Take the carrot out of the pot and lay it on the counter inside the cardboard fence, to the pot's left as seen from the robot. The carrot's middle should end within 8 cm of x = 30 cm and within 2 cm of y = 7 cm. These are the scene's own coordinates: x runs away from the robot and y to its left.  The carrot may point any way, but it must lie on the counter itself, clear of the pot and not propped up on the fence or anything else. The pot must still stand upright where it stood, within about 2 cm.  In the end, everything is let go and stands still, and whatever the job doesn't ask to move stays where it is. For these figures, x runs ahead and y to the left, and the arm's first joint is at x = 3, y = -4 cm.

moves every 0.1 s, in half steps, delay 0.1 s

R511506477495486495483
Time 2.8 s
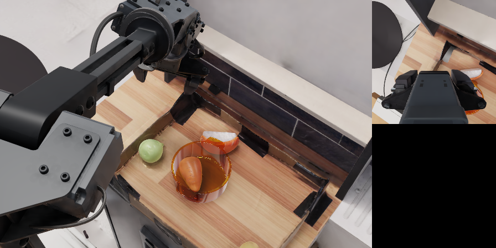C555 R495622356489595529404483520056

R522512452488472492483
R532522431486468491491
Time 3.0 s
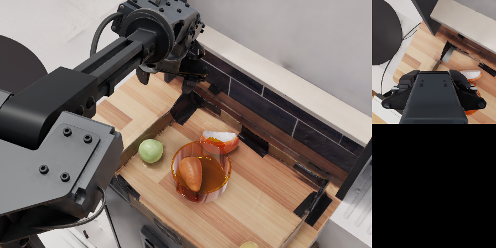C555 R497624352490596524401488506040

R542526416485470489500
R538536422484472491500
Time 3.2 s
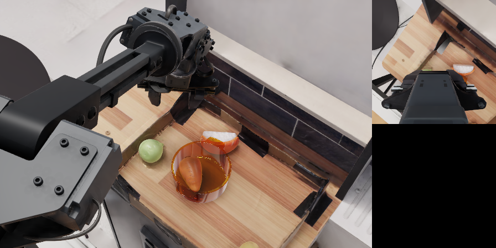C555 R502628344492598518400493494040

R530540434484472491500
R520542454486470491500
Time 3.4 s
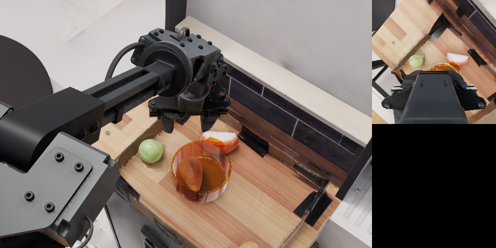C555 R503631339493599512401495485040

R515544466484470491500
R510534479486468491500
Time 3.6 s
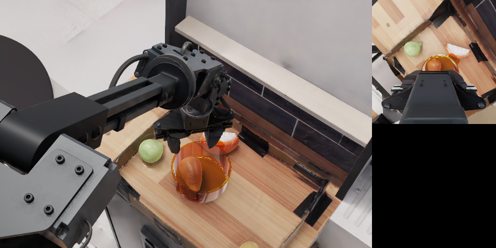C555 R505633336498600509403500474040

R505528485484468491500
R500516492491482496500
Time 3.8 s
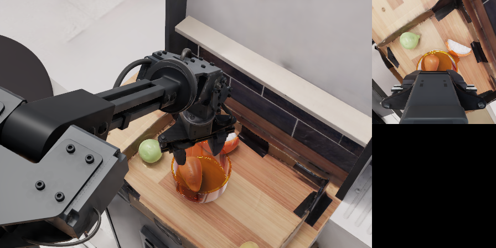C555 R507636334501600502407502463040

R497508497496496501500
R500504498
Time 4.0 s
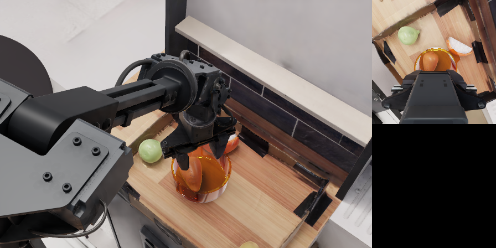C555 R507636334501600502407502462040

R499506496
R500504498
R500504498
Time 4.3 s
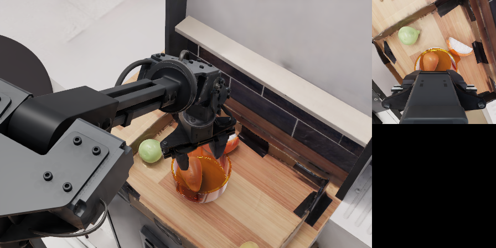C555 R507637334501600502408502462040

hold
hold
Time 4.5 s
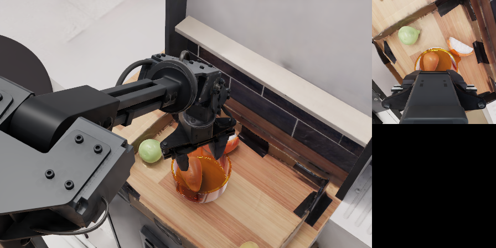C555 R507637334501600501408501462040

hold
R494518499
R488532501
R489526498
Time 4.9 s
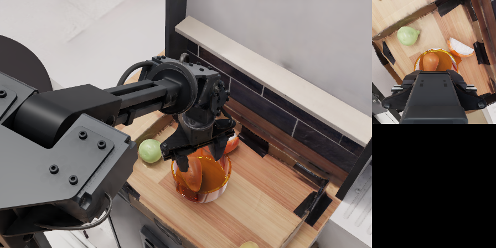C555 R506640334501600502408502461040

R496522499
R500524502
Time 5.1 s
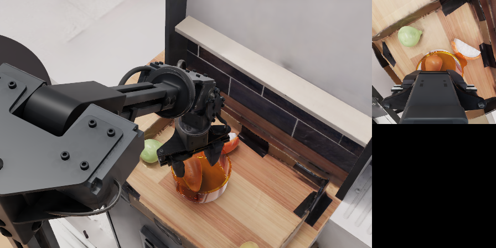C555 R505642334501600502408502461040

R500518498
R503514497
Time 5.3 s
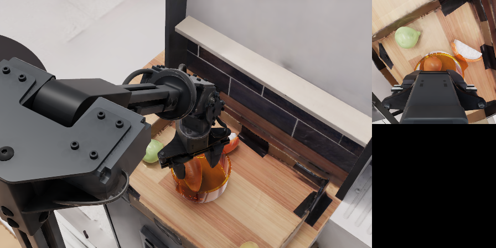C555 R505644334501600501408501461040

R506514499
R507516496
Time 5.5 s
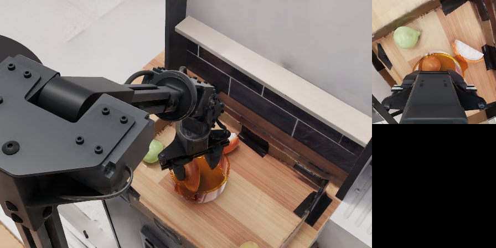C555 R506645334501600501408501461040

R508514498
R506512499
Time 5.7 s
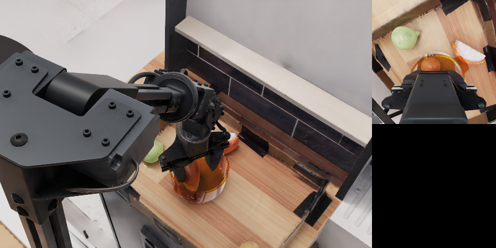C555 R506647334501600501408501460040

R506514499
R506514499
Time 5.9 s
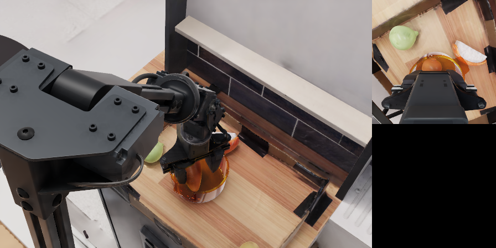C555 R506648335501600501408501460040

R503508497500502500460
R503502497500502500460
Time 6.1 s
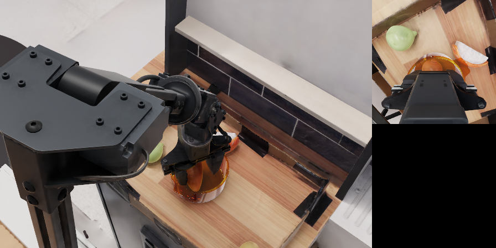C555 R506649334501600501408501460029

R504500499500502500471
R504500499500502500472
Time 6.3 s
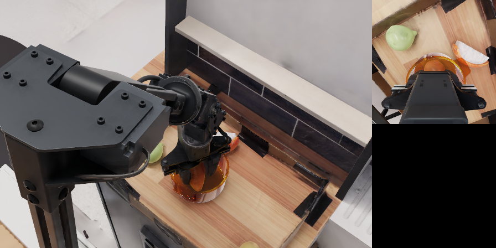C555 R506649334501600501408501461028

R504500499500500500472
R502502498500500500472
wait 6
R503488503
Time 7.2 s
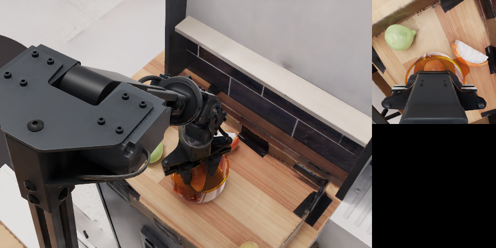C555 R506649334501600501408501461028

R506476507
R506450507
R502432508
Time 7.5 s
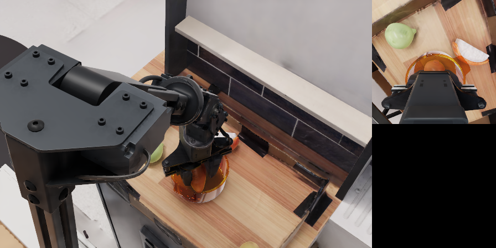C555 R506647333499600498408498461028

R494428546
R483438578
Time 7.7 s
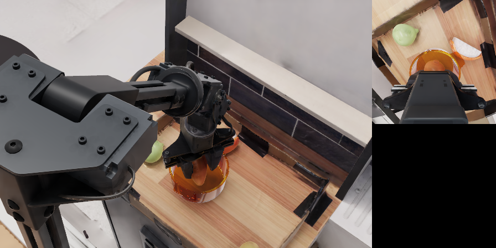C555 R508640336500600499407499463028

R474474592
R468508593
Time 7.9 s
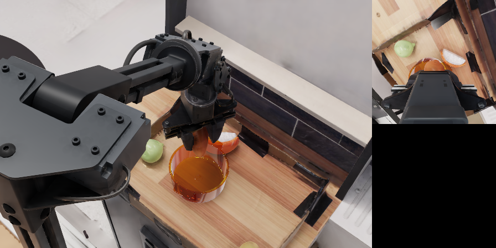C555 R505635348501600503407503463028

R475546559
R481562527
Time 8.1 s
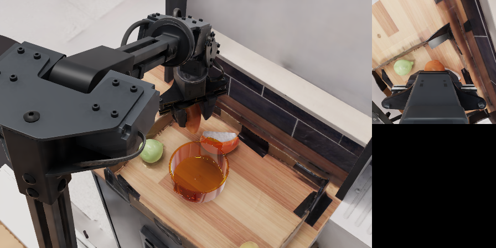C555 R503639352500600501408501462028

R492556510
R495548503
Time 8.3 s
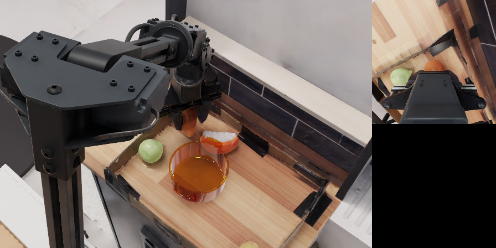C555 R503645354500600501408501462028

R494530501
R494518501
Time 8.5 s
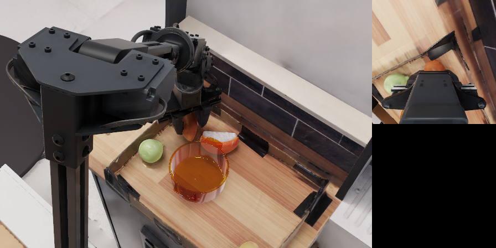C555 R503648354500600501408501462028

R495506503
R495502503
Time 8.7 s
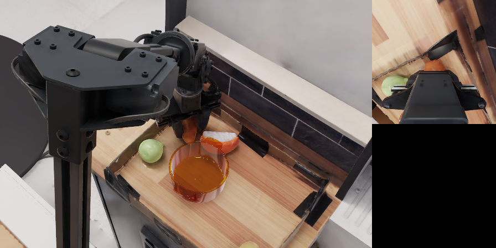C555 R503649354500600501408501462028

R494500501
R495498503
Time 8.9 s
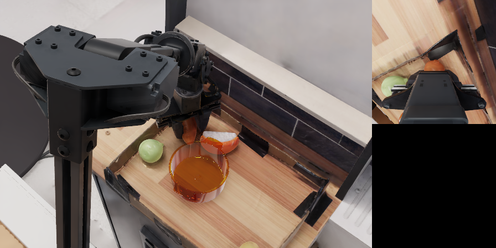C555 R503649354500600501408501462028

R495498503
R494500501
R495500503
R496500501
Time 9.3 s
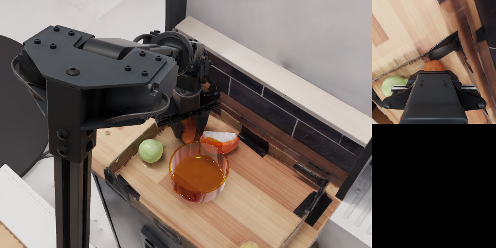C555 R503649354501600501408501462028

hold
hold
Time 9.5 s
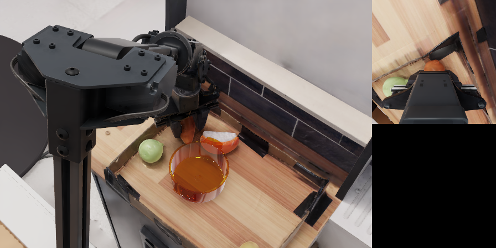C555 R503649354501600501408501461028

hold
R500500500500500500518
R500500500500500500518
R500500500500500500514
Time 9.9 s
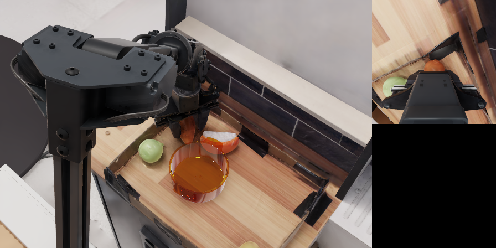C555 R503649354501600501408501461043

hold
hold
